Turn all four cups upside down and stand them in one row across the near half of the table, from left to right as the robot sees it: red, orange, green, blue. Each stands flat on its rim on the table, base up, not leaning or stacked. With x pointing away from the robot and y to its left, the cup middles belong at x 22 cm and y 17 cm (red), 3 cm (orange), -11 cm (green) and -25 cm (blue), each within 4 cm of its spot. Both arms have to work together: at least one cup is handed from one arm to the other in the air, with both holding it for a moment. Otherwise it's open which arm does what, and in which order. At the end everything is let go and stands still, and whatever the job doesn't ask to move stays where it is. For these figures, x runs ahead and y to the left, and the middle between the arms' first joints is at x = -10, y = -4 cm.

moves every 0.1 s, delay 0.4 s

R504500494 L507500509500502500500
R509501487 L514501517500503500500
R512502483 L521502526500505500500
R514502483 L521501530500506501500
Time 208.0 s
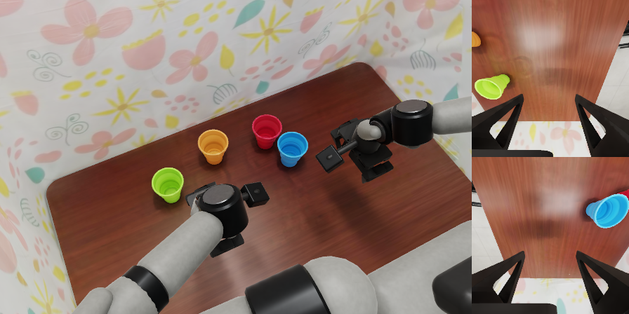C560 R562701356499600501453499588089e637613335 L486700317501600501543500410089e458615247

R511501487e502483491 L519500526500505501500e505502533
R509501489e499482492 L520500524500505500500e507501532
R506498495 L520499528501505501500
R504497496 L523500531501505501500
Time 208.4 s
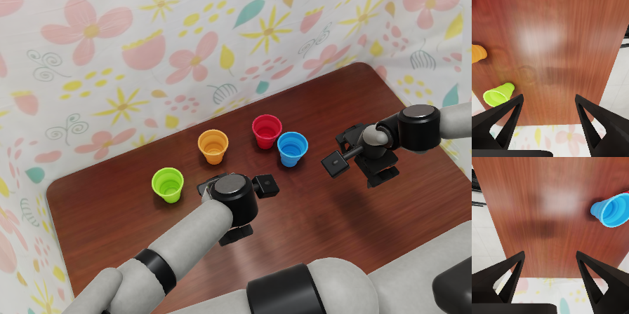C560 R566700352499600500453499588089e638610332 L493701326502600501537500407089e458618255

R505502492 L516500519500503500500
R502501495 L515500519500503500500
Re494491500 L517501524500504501500
Re493489500 L524501532500505501500
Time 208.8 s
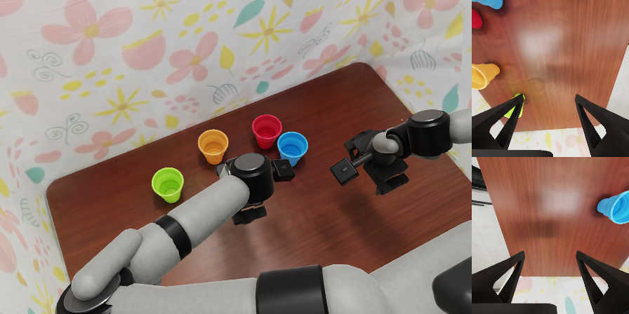C560 R569700348500600501453499588089e639606329 L501702336502600500530500405089e460621267

R499500503 L518499520500504500500
R496499502 L516500520501504500500
R500502498 L517501525501504501500
R500501497 L525501532501505500500
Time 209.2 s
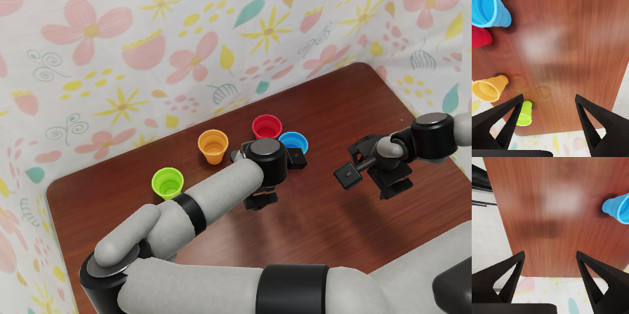C560 R571701346501600499454501589089e639604328 L508703344502600499526499403089e464624277

Re493490500 L521498521501504500500
Re492489500 L518499520500504500500
R500499504 L520502523500504500500
R499499504 L524503530501505501500
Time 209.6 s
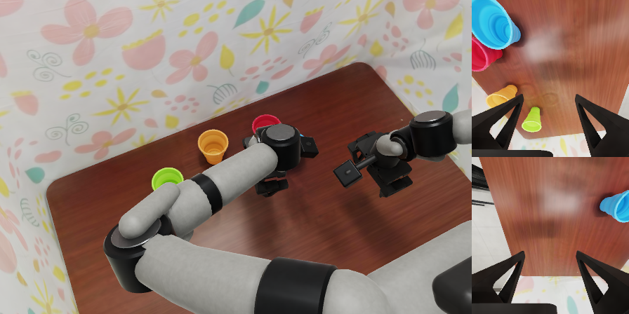C560 R570701347500600501453499588089e638602328 L514705353501600499521499402089e469627286

L521500519501505500500
L521502517500504500500
Re494491499 L521505522499504500500
R501501498e493490499 L528506528500505500500
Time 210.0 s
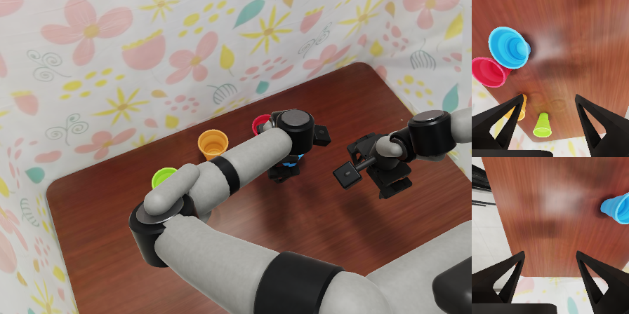C560 R570700347500600500453500588089e637600328 L521705362501600500516500401089e475629294

R500498501 L523501516501504499500
R499498502 L522505513500504499500
L521509516499505500500
L526510518500505499500
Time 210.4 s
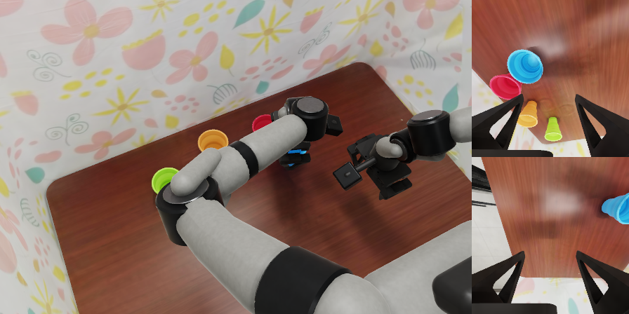C560 R571701346500600499454501589089e636599328 L528707371500600500510500401089e483630301

L526508512500506499500
Re494493500 L518509509500505499500
Re494493500 L513509507500504500500
R499499502 L511509505
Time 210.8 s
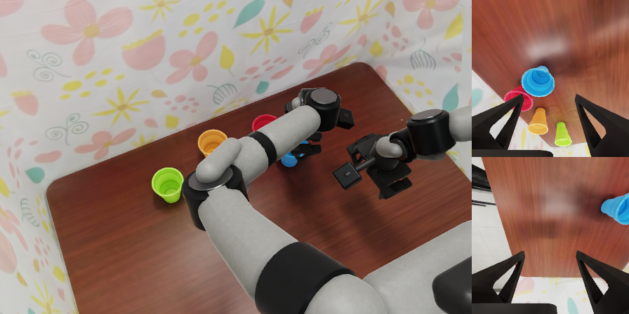C560 R570700347499600501453499588089e635598328 L536709377500600500504500400089e491633306

R498499502 L508505503500502500500
L505506501
L501507500500502500500
L500508500
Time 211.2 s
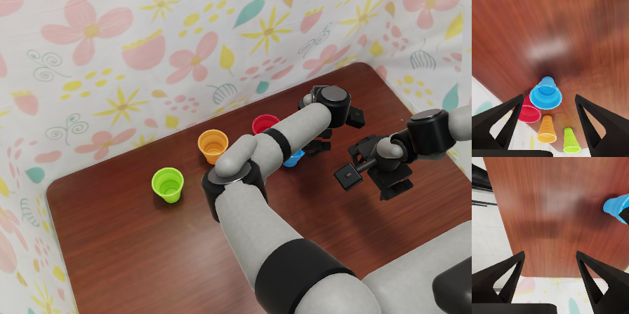C560 R570701347500600500453500589089e634597328 L542712381500600500499500400089e496635309

L500507500
Re495493499 L500507501500501500500
R501501499e495493499 L501507501500502500500
L501506501
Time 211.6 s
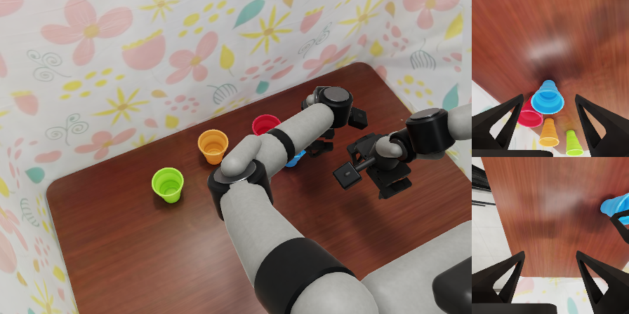C560 R570701347499600501453499588089e634596328 L543714381501600500497500400089e498636310

R499499502 L501504500
L501502500
hold
hold
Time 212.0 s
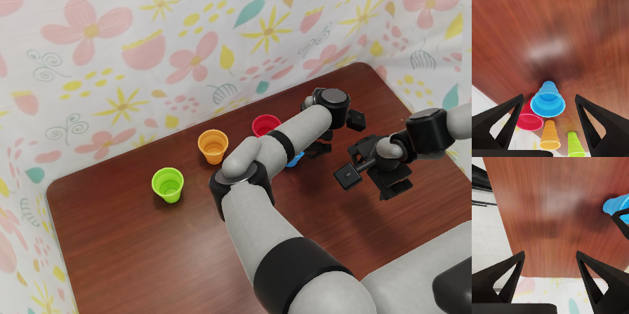C560 R570701347500600500453500589089e633595328 L543716381501600499495499400089e498637310

hold
hold
hold
hold
hold
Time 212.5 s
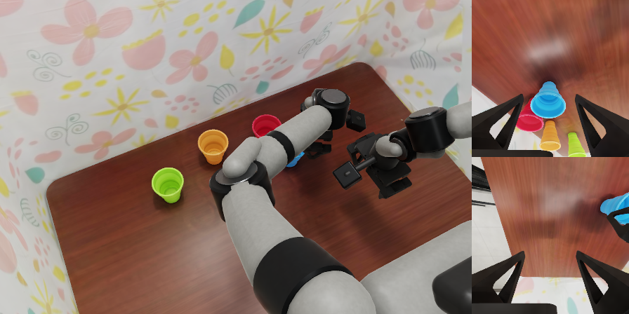C560 R570701347499600500453499588089e632595328 L543716381501600499495499400089e499637310

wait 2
R500500500500500500495 L500510501
R500500500500500500495 L499520502
R500500501500500500494 L492524501
R499500501 L485520500
R498500502 L477512502
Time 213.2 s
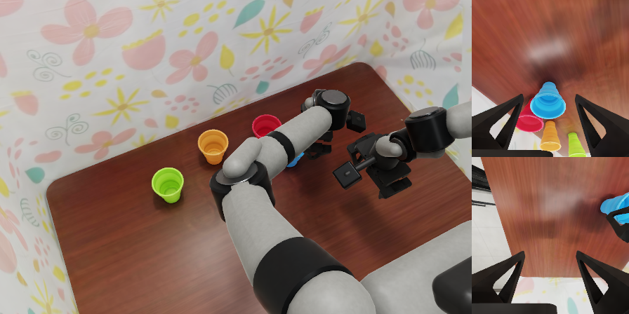C560 R570701347499600500453499588088e632595328 L543717382501600500495500400089e499638310

R497500502 L473507502
R497499503498500503500 L473504502
R496498503496500507500 L480501502
R495498505494501512500 L490498503501499500495
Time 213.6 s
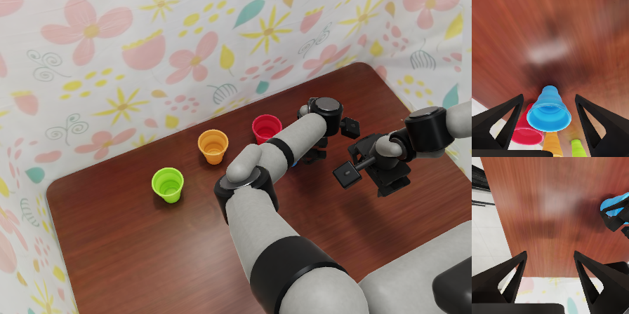C560 R570701347499600500453500588082e632595328 L541725382501600500493500400089e499641309

R500500505493502513500e513498486 L494498503501500500495
R500500504492502514500e512499487 L496498502500500500490
R499499504492501514500 L496498502500499500490
R497498506492501514500 L497489502501498495490
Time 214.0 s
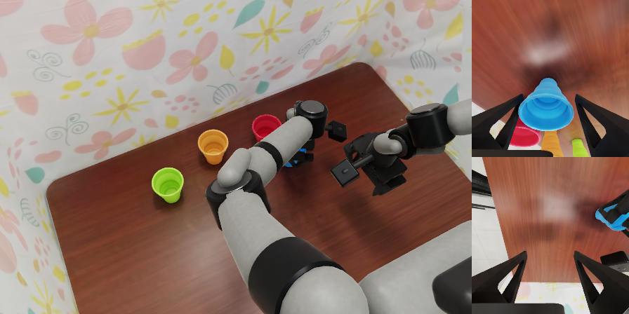C560 R566700348489599496451498587082e634595327 L534727382500600499494499400087e497641308

R496499506491501513500 L498481502502497490490
R494500506491501513500 L495479499503495485495
R494500506491501514500 L493480497504494482495
R492500508491501514500 L491482493504494481495
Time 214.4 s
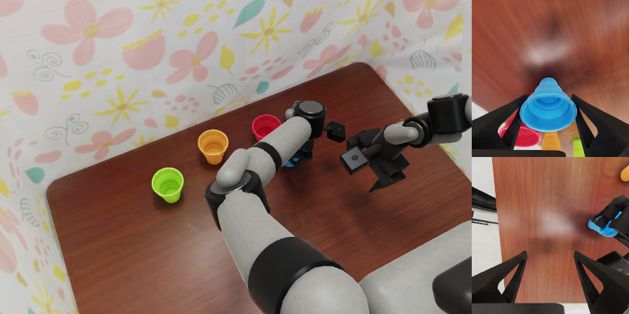C560 R564700350469594486452497588082e638595323 L534726382502600500494500400076e494641307

R491500509492501514500 L490486488503494481505
R488500510492500514500 L492488485503494480500
R486501509491499514500 L491486485503494480500
R483500510491499514500 L491486484503494480500
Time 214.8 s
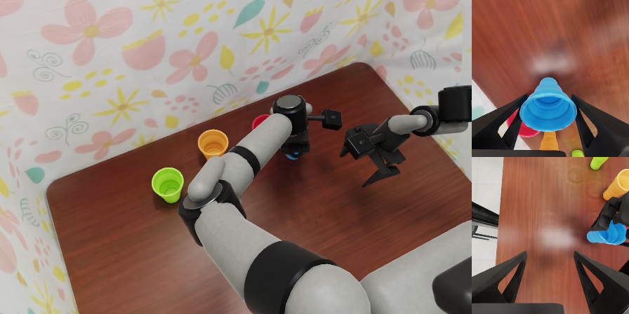C560 R560699353450583476454498589082e639599325 L533717382525597507501507400076e484642300

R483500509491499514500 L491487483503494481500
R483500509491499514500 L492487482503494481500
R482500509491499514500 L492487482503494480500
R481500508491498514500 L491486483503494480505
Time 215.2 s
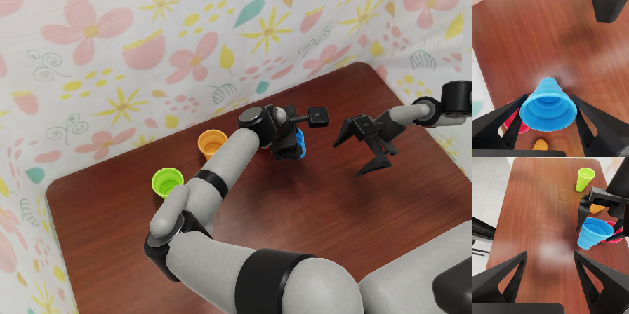C560 R555698359434568469455497589082e637605330 L531711376550585514510510401076e474646288

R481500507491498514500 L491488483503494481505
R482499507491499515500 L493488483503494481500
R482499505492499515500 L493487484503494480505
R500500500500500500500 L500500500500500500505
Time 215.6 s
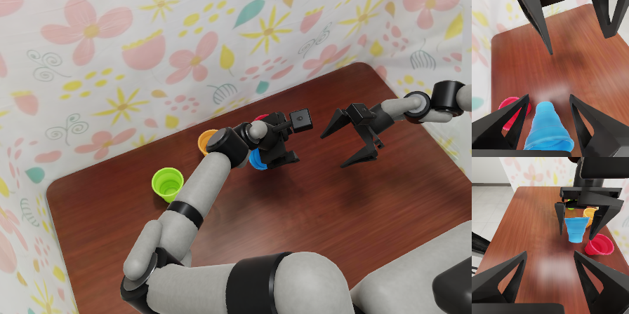C560 R548697364422550462456498590082e634615336 L529704370570567523521511403069e467650276

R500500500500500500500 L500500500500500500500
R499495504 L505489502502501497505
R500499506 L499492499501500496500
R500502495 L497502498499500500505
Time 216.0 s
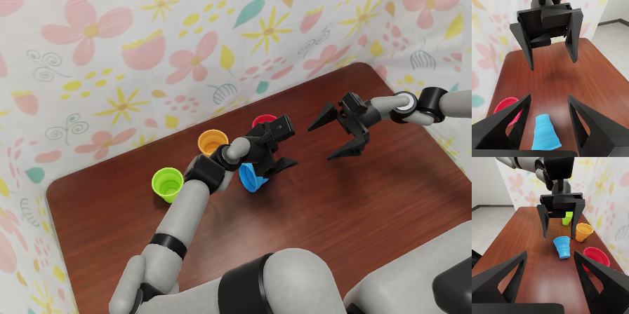C560 R542696366416534458455499589082e631623340 L527702365580553530529510405061e464653267

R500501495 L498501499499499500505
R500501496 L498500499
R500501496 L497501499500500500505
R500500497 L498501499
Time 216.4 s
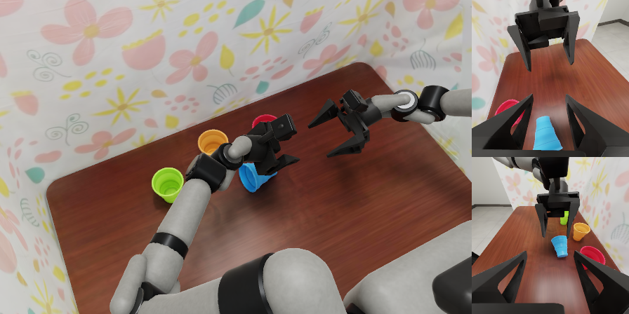C560 R543695369414534461458497591082e631623340 L529699366581550530528511405055e464654267

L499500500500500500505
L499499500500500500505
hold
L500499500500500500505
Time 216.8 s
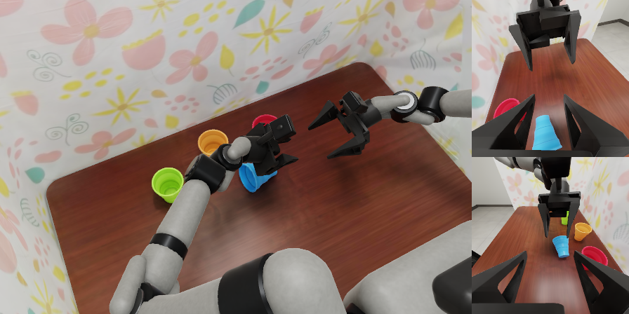C560 R543695368415534460457498590082e631623340 L529700366581550530528511405047e464654267

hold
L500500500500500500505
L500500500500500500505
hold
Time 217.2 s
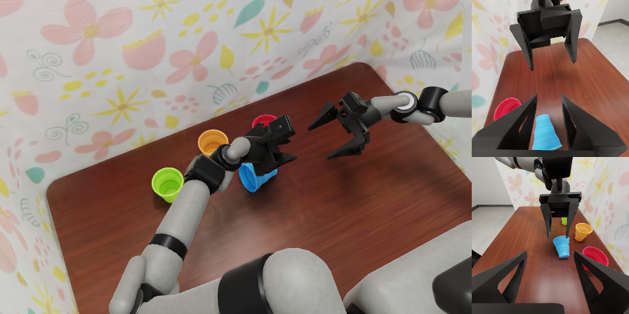C560 R543695368415534460456498590082e631623340 L528700366581550530528511405040e464654267

L500500500500500500505
hold
L500500500500500500505
L500500500500500500505
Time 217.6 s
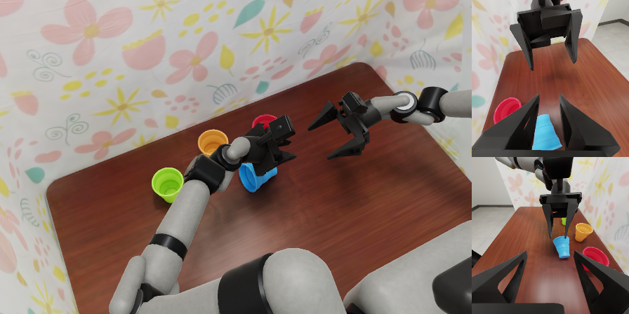C560 R543695368415534460456498590082e631623340 L528700366581550530528511405033e464654267

hold
L500500500500500500505
hold
L500500500500500500505
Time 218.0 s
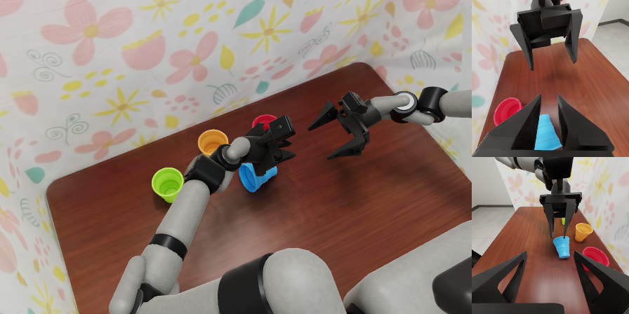C560 R542695368415534459456498590082e631623340 L528700366581550530528511405025e464654267

L500500500500500500505
hold
L500500500500500500505
hold
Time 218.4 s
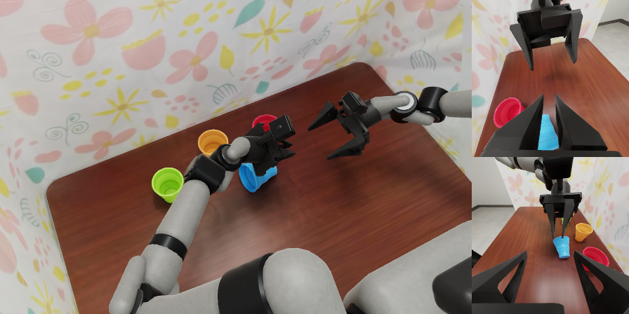C560 R542695368415534459456498590082e631623340 L528700366581550530528511405019e464654267

L500500500500500500505
L500500500500500500505
hold
L500500500500500500505
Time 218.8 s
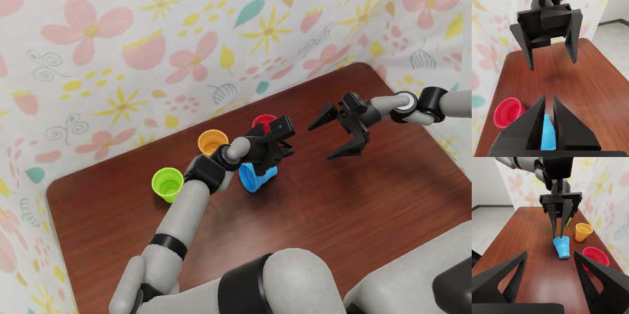C560 R542695368415534459456498590082e631623340 L528700366581550530528511405011e464654267

hold
L500500500500500500505
L500500500500500500505
hold
